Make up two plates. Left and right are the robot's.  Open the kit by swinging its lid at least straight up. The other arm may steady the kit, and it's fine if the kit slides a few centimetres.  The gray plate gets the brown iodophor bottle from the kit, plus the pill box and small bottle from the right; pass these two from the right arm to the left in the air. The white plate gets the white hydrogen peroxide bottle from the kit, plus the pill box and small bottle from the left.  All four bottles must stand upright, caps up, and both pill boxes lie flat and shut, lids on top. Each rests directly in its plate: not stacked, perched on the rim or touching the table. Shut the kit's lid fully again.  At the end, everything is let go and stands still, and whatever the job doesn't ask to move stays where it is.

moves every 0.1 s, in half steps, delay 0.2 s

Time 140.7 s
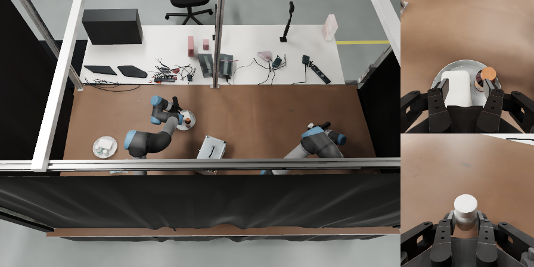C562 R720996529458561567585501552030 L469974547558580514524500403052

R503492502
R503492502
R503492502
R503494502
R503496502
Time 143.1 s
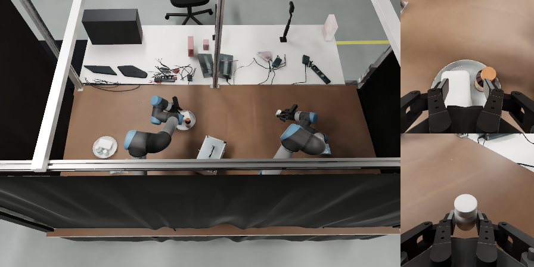C562 R650982553436562546558500582030 L469974547558580514524500403052

R265460484500464500490
R198448460500454500490
R267460462500464500490
R212450433500454500490
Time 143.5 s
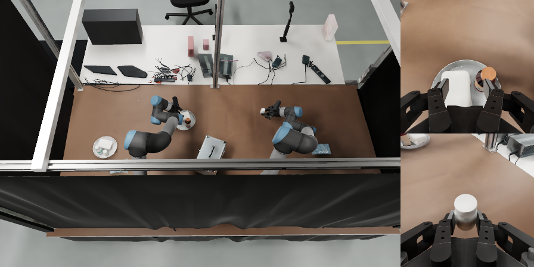C562 R618977552429562534543500590030 L469974547558580514524500403052

R280462442500466500490
R235454412500458500490
R299464426500468500490
R265458397500460500490
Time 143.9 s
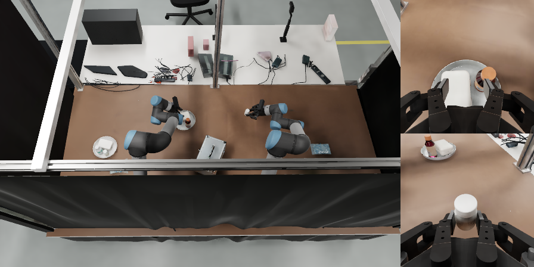C562 R587971546424562522527500596030 L469974547558580514524500403052

R252454376499458502490
R301462396499466502490
R304462386499466502490
R332466392500470500490
